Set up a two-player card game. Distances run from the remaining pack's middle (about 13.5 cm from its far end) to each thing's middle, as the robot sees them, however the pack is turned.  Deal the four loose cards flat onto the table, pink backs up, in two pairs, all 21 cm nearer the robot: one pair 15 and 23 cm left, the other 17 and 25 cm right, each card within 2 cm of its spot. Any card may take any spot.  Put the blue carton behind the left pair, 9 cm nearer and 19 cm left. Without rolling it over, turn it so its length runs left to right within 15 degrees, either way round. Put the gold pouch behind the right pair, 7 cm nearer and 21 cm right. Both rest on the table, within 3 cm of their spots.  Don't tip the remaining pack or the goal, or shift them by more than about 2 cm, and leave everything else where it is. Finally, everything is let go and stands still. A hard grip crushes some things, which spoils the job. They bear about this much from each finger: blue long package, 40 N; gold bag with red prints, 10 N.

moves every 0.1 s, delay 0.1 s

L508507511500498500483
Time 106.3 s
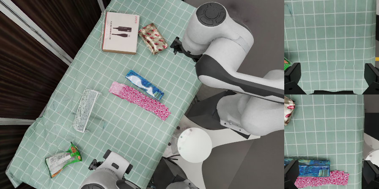C582 R541713317501600497584498445085e639625255 L471710211499600498584500446085e573625149

L515515521500497500483
L517517524500496500486
L522524530500491499500
L525528532501486499500
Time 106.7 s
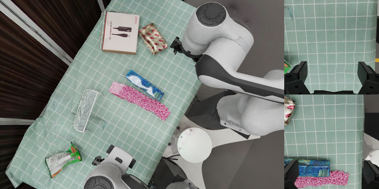C582 R541713317501600497584498445085e639625255 L474712216498600498585501447068e573625150

L524529532501484499500
L525531533501481499500
L525532534501479498500
L521527528501482498500
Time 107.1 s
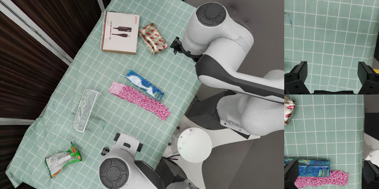C582 R541713317501600497584498445085e639625255 L481718225497600498592502462068e573625152

L521528529500480498500
L522529530501478498500
L518524524501482498500
L520526526501481498500
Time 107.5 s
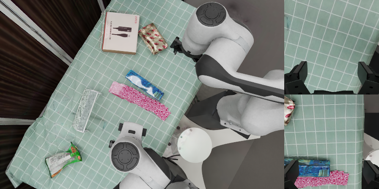C582 R541713317501600497584498445085e639625255 L487724234497600498598502481068e571623155

L521527528501478498500
L524530532501475498500
L526532534500474498500
L527532534500473497500
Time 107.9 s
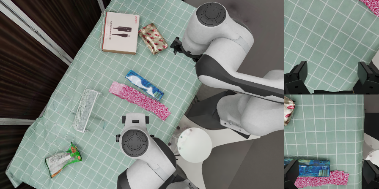C582 R541713317501600497584498445085e639625255 L493729242497600499600503502068e569622160

L526532535501472497500
L525530536501472497500
L523529537501472497500
L523529539501472497500
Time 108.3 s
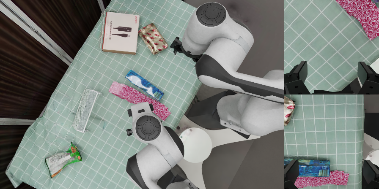C582 R541713317501600497584498445085e639625255 L501737251497600499596503529068e565620166

L523529540501472496500
L516523530501480496500
L517523531501481496500
L517524532501479496500
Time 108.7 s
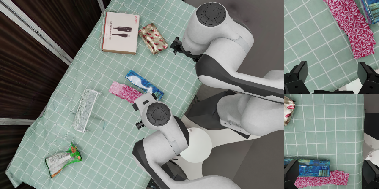C582 R541713317501600497584498445085e639625255 L508744260497600499586503551068e560619173

L514520527501482497500
L517523530500483497500
L517525533500482497500
L516525532500483497500
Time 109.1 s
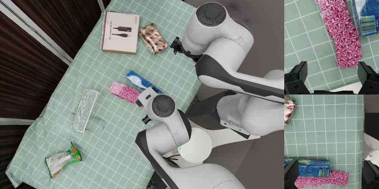C582 R541713317501600497584498445085e639625255 L513749268498600500575501566068e553619179

L517527537500485496500
L517529540500487496500
L517530542501488495500
L515525535501491494500
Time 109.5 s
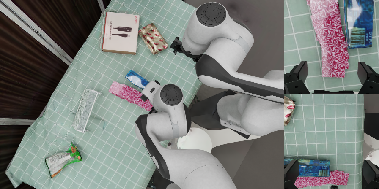C582 R541713317501600497584498445085e639625255 L517754276495600500564504577068e541619187

L508523532501494493500
L500521528500497495500
L496518525500498497500
L496517522
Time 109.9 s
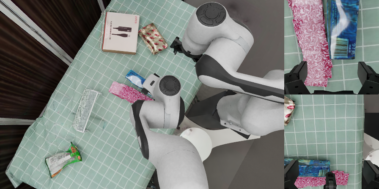C582 R541713317501600497584498445085e639625255 L518759285499600501560500580068e526623194

L498515519
L499512513
L498510510
L495509508
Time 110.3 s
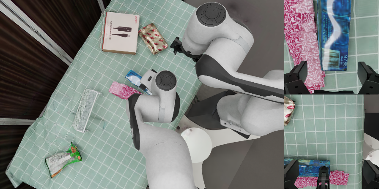C582 R541713317501600497584498445085e639625255 L517762290500600502559499581068e520626198

L493508507
L492509507
L493509507
L495509506
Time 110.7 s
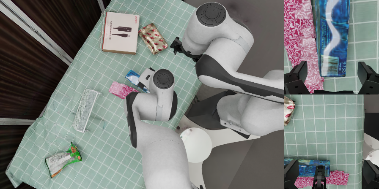C582 R541713317501600497584498445085e639625255 L515762292500600502559498581068e518627199

L498508504
L500508502
L500507501
L500507501
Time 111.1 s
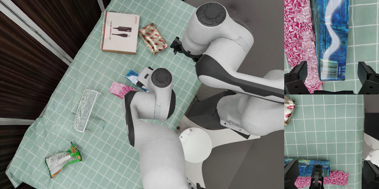C582 R541713317501600497584498445085e639625255 L514763293501600502559498581068e517628200

L500507501
L500506501
L500505502
L500503501
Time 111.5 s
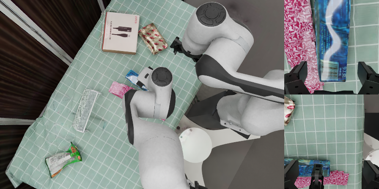C582 R541713317501600497584498445085e639625255 L514764293500600501559499581068e516629201

hold
hold
L500498499
L500498499
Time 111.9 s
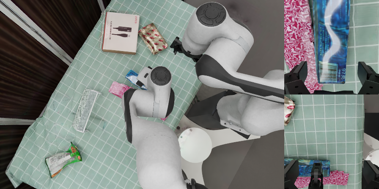C582 R541713317501600497584498445085e639625255 L514765293501600500559499581068e515629202

L500498499
L500498499
L499498499
L499498499
L499498499
L491500506
L482502512500501500500
L473505518
L470509523500502499500
L474521524500503498500
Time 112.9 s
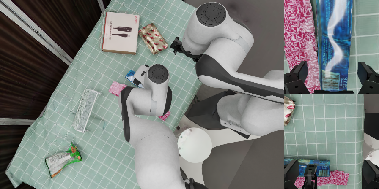C582 R541713317501600497584498445085e639625255 L509764295498600501558500581068e514630203

L480531522499504497500
L490539516499503496500
L497542511499503496500
L501536508500502496500
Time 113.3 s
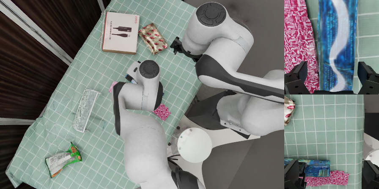C582 R541713317501600497584498445085e639625255 L502770300498600500559501581068e509635207

L502528508501502497500
L502517508502501498500
L501509508
L501505507
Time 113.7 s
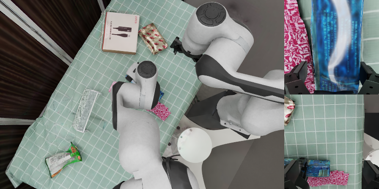C582 R541713317501600497584498445085e639625255 L502777300500600498560502580068e505640211

L501504506
L501504506502500499472
L501504504502500499472
L501504503501500499475
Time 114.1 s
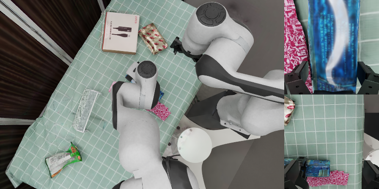C582 R541713317501600497584498445085e639625255 L502777301500600499560501580057e505640211

L501503502501500499491
L501503500
L501503500
L501503500
L501503500
L501503500
L501503500
L501503500
L501503500
L501503499
L501503499
L501503499
L501497499
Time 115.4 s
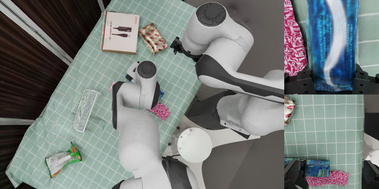C582 R541713317501600497584498445085e639625255 L502777302500600501560500580041e505640211

L501491499
L501481499
L501472499
L501464499
L500457497
L499462494
L499469491497501501500
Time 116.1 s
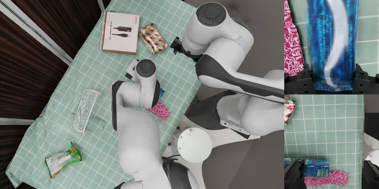C582 R541713317501600497584498445085e639625255 L503773304502600503560497580041e506639210

L500477489497501501500
L502482489497502500500
L502484489497502500500
L502484489497502500500
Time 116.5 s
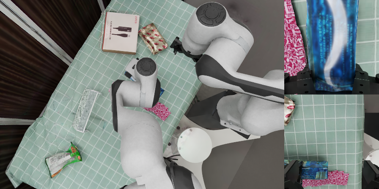C582 R541713317501600497584498445085e639625255 L502770304501600502560498580041e507637209

L501485491
L500488492
L500493494
L500498495
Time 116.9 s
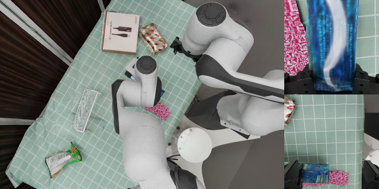C582 R541713317501600497584498445085e639625255 L502766303501600500561499579041e509635207

L501502497
L501503499
L501503502
L500502503
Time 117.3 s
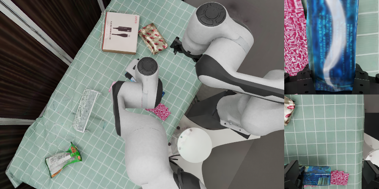C582 R541713317501600497584498445085e639625255 L502766301500600499561501579041e510634206

L500501504
L500501504
L500501504
L500501504
L500501504
L500501503
L500502502
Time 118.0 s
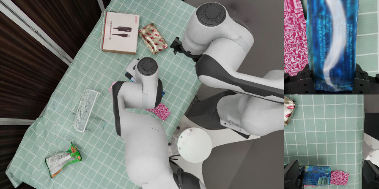C582 R541713317501600497584498445085e639625255 L502766301500600500561500579041e510634206

L500502502
L500502502
R496510491499498500489 L496502488500507499500
R493519483499496500489 L492503474500514499500
R490528474496489500490 L488503462500520499500
